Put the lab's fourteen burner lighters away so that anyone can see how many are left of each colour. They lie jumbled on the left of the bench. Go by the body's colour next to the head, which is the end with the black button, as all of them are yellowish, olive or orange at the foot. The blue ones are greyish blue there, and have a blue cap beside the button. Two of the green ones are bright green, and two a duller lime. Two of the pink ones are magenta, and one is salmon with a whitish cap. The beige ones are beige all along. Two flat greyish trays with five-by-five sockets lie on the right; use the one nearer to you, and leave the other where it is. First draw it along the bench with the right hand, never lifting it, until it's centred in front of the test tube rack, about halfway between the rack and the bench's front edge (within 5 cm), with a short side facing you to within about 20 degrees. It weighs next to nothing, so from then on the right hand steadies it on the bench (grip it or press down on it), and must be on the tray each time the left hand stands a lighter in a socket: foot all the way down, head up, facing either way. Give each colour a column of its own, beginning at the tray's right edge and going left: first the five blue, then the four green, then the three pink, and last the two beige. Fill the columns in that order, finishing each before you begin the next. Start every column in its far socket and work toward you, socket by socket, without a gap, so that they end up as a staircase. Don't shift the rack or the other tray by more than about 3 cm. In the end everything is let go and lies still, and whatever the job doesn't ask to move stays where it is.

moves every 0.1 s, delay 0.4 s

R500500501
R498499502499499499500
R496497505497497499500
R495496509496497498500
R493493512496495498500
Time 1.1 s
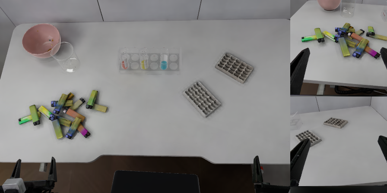C566 R581678279509501600600504491094 L412686282496508600600494504095

R492493515494495497500
R489493518493493497500
R490494522493493497500
R488497525492492496500
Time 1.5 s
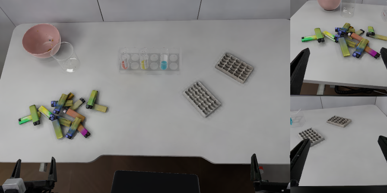C566 R579676282504506600600502496094 L412686282496508600600494504095

R484500528491490496500
R483501530491489497500
R482505533491489497500
R485509535491491496500
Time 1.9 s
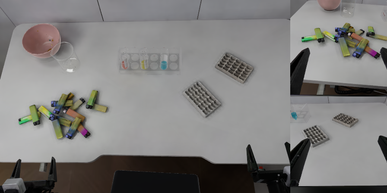C566 R574674290494515599600497507094 L412686282496508600600494504095

R482514536490489496500
R481518536490488497500
R481522535491489498500
R481526533491489498500
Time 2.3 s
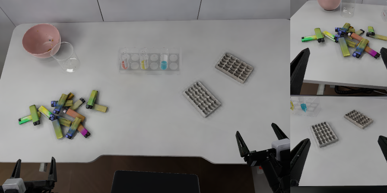C566 R568675302480526594597494522094 L412686282496508600600494504095

R481529530491489498500
R482531528492490498500
R482533524493490498500
R483534520493491498500
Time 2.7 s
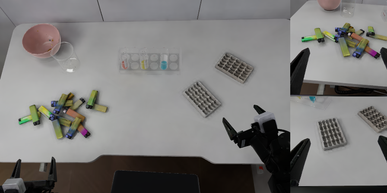C566 R560682316466537586592494539094 L412686282496508600600494504095

R485532517494492499500
R487529514495492499500
R489527511495493499500
R491522508496495500500
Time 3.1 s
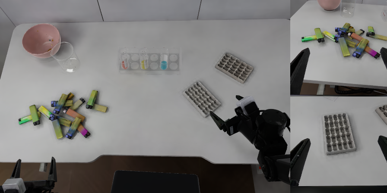C566 R554694325456546577586497551094 L412686282496508600600494504095

R493516505498497500500
R496509503
R497504501
hold
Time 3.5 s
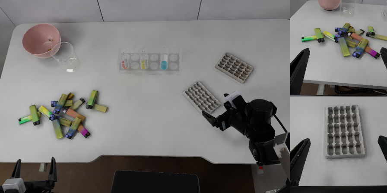C566 R549705330449551569581500559094 L412686282496508600600494504095

hold
hold
hold
R505506497
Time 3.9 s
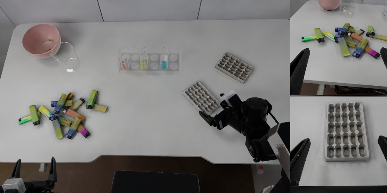C566 R548706331448551568580500560094 L412686282496508600600494504095

R508511496
R510515494
R507513497
R503511498
R501509499
R501508498
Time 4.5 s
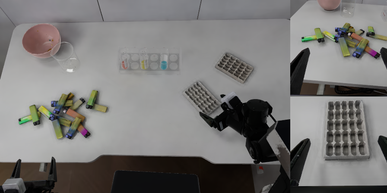C566 R550709330448551569579499561094 L412686282496508600600494504095

R501508499
R501508499
R500507499
R500505499
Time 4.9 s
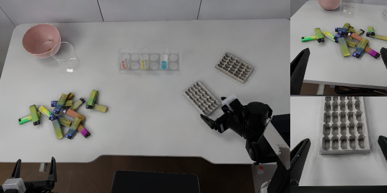C566 R550712330448551569580500560094 L412686282496508600600494504095

R500503499499500500470
R501502499499501500470
R501500499499501500481
R501500499500500500487
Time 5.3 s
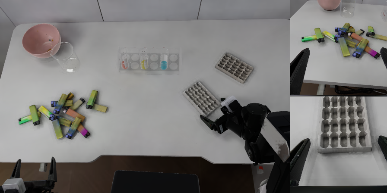C566 R550714330448551569580500560094 L412686282496508600600494504095

R501500499500500500487
R501501499499500500487
hold
hold
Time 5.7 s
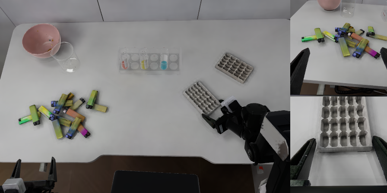C566 R551715330449551569580500560077 L412686282496508600600494504095

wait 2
R493501498500502500490 L500501502494500500489
R487502497500504500490 L500501504489500500489
R477502494500505500490 L500502510482500500482
R472502492500506500490 L500504514478500500488
R465502489500505500490 L500506520475500500483
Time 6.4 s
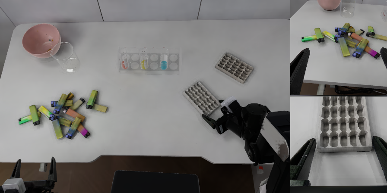C566 R551715330450552570581500558077 L412687282496510599600494504091

R462502489500506500490 L500507523474500500488
R460502488499506500490 L500509527473500500482
R458503488499506499490 L500510528474500500488
R469502491 L499510520481499500494
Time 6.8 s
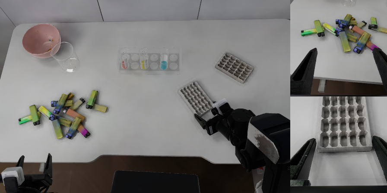C566 R542715328458551575587500549077 L412686286496530595600496506069

R469502491499502500490 L499507515487496494488
R468502492499507500490 L500502513490493489488
R469503491499503500490 L499499511494494492493
R468503491499503500490 L499500509494494492488
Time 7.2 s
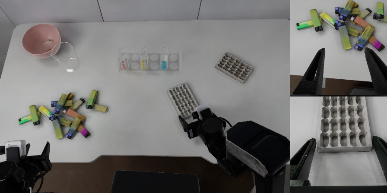C566 R528715325466551579591499540077 L412687295496554584600498507052

R467502492500507500490 L499499509493491488489
R470503492499503499490 L498498508495493491493
R469503492499503500490 L498499509495493491500
R469502493499507500490 L498499509493490488500
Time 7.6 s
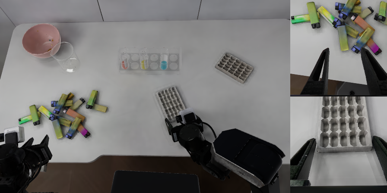C566 R519715324475551582596500529077 L413687298497562578598486515036

R463503492499506499490 L498497512493489487500
R464503492499505499490 L498499513492488487500
R471503494500504500490 L498501513492488487500
R476503494500503500490 L499501513492488488500
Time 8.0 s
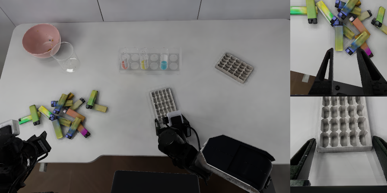C566 R507715321485551584598500518078 L412685302498568573590470530029

R487502497500501500518 L499503513491487488500
R493503497499499500518 L499503514491488488500
R498500499504500501513 L499505514491488488500
R498496500509500502500 L499506513492487488500
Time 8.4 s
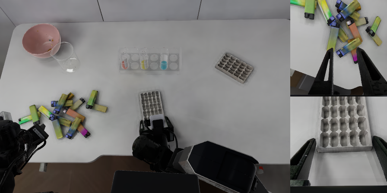C566 R498715320491551585599500511078 L412684306499574568579459546029

R499498499511499501500 L498507513491486489500
R500500498511500501500 L498508513491486489500
R500501498506500501500 L499510514491486489500
R500502498 L499511513491486489500
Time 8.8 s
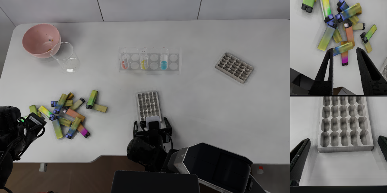C566 R496714320490547588599500512094 L412684310500580560561452563029

L499512513491486490500
R499498500 L498513513491486490500
R499498500 L499514513491486490500
R499498500 L498515513491485490500
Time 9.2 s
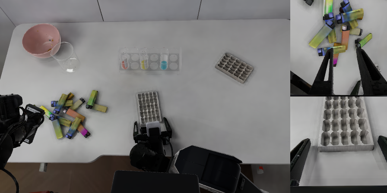C566 R496715319489539592599499512094 L412686315502585552538451579029

L499516513491484491500
L498517513491484491500
L499518513490485492500
L499519513490485492500
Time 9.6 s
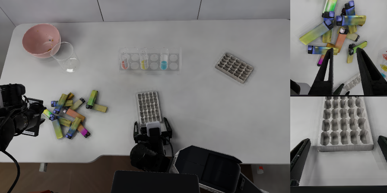C566 R496715319489539592599500512094 L412690319504590544514456589029

L499520513490484492500
L499519512491485492500
L499515508493491495500
L499513506494492496500
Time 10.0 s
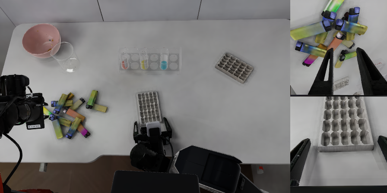C566 R496715319489538592599500512094 L412695324506593535488465593029

L499511505494491496500
L499511505495492497500
L499510504495493497500
L500506503495474492500
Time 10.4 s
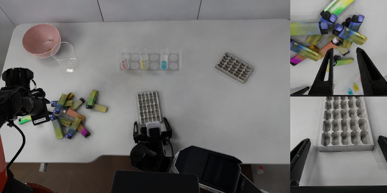C566 R496715319489538592599500512094 L412699327508596528470475592029

L500503502495454488500
L500502500495448487500
L500501500495448487500
L500504499497471493500
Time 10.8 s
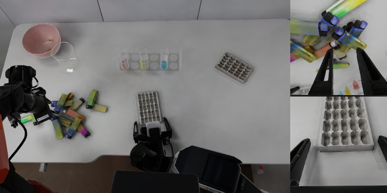C566 R496715319489538592599500512094 L412702329509597524448484584029

L500507499499494498500
L500508499
L500506500
L501504500
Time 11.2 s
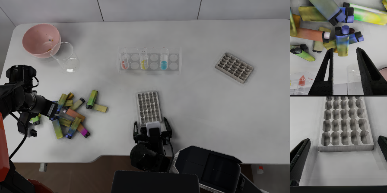C566 R496715319489538592599500512094 L411703329509597524406500534029

L501502500
hold
hold
hold
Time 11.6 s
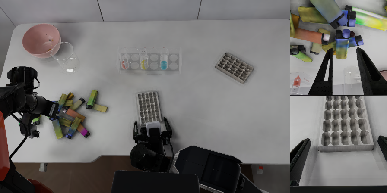C566 R496715319489538592599500512094 L411704329509597524406500534029

R501501500501501500500
R502502499
R502503499500501500472
R501503500500501500472
R501501500500501500483
R500501500500501500489
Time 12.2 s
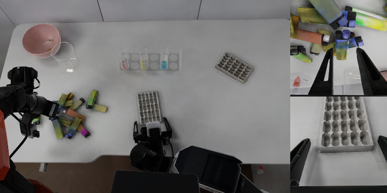C566 R496714319489537592599500512094 L411705329509597524406500534029

R500501500500500499489
R501502500500500499489
R501503500
R500504500
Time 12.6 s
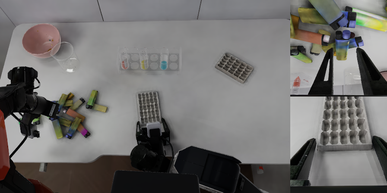C566 R496715319490537592599500511077 L411705329509597523406501534029

R500504500
R500504500
R500503500
R500503500
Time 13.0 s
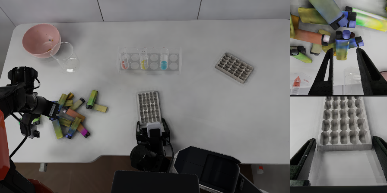C566 R496715319490537593599501510077 L411705329509597523406501534029

R500504500
R500504499
R500503499
R500503500
R500503500
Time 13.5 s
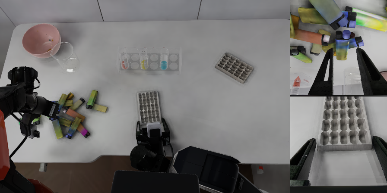C566 R496715319490536593599500510077 L411705329509597523406501534029

R500503499
R501503499
R501503499
R501503499
R501502499 L501506499497500502500
R501502500 L502512499494500503500
R501502500 L502515500495500502500
R501502499 L501516501
R500502499 L500513501
R500502499 L500511499
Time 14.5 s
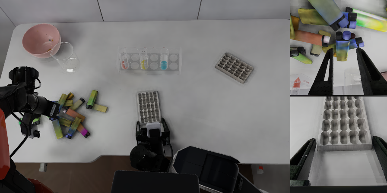C566 R496715319490536593599500510077 L412707329507598520406500534029

R501502499 L499507499
R501502499 L499504499
R501502499 L499502500500500500471
R501502500 L499501500500500500471
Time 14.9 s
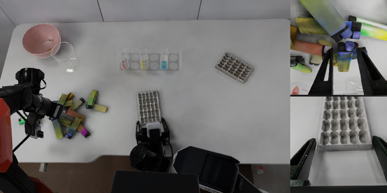C566 R496715319490536593599500510077 L412711329507598519406500535029

R501502500 L499500500500499501479
R501502499 L499500500500499501479
R500502499 L499500500500500500479
R500502499 L499498500
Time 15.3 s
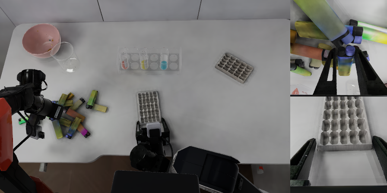C566 R496715319490536593599500510077 L412712329507598519406500535022

R501502499 L499495500
R501502499 L499488500
R501502500 L499482501
R501502500 L499473503
R501502499 L500466503
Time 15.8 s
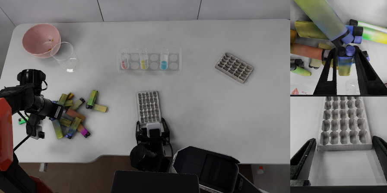C566 R496715319490536593599500510077 L412712329507598518406501534022

R500502499 L499475503
R501502499 L499487503503500501490
R501502499 L499495501
R501502500 L500497500
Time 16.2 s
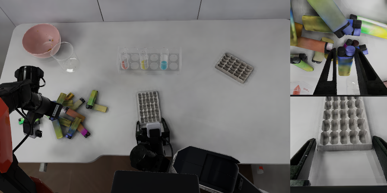C566 R496715319490536593599501510077 L412705328507598516406502535022

R501502500 L500497500
R501502499 L499496500
R500502499 L499497501
R501502499
R501502499
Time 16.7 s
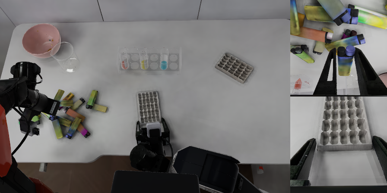C566 R496715319490536593599501510077 L412702329507598518406501535022

R501502499
R501502499
R501502500
R501502500
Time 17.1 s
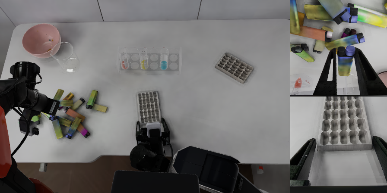C566 R496715319490536593599501510077 L412701329507598518406500535022

R501502499 L500500500501523504490
R500502499 L500500500503546509490
R501502499 L500501500503552510490
R501502499 L499501500503551510490
R501502500 L499501500503552510490
R501502500 L499501500503552510490
R501502499 L499501500503552510490
R500502499 L499502500503552510490
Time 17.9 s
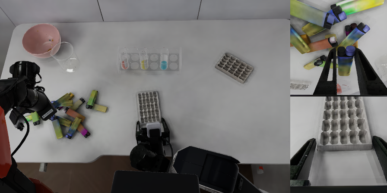C566 R496715319490536593599501510077 L413701329507598519456486589022

R501502499 L499502500503552510490
R501502499 L500502501502552510490
R501502499 L505500502504533505490
R501502500 L511499502505515499490
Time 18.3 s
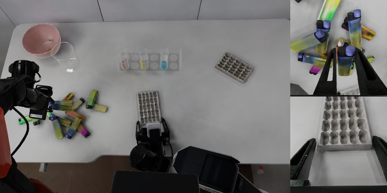C566 R496715319490536593599501510077 L412701329507598519535480591022

R501502500 L518496502507512497490
R501502499 L523492501509514497490
R500502499 L527489502510516497490
R500502499 L529488502510517496490
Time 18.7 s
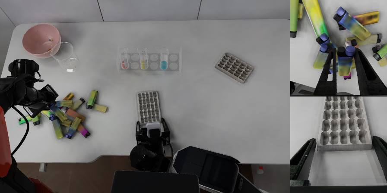C566 R496715319490536593599501510077 L413701330509597521576480561022

R501502499 L530488503511517496490
R501502500 L530489502511517497490
R501502500 L531489501511518497490
R501502499 L532490502511518496490
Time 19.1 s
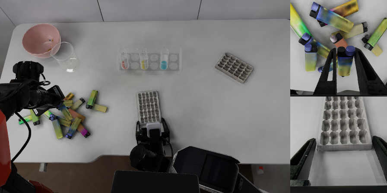C566 R496715319490536593599501510077 L422697331518594530586470542022

R500502499 L531491502511517496490
R500502499 L530492501511516497490
R501502499 L529493501511516497490
R501502500 L529493501511517497490
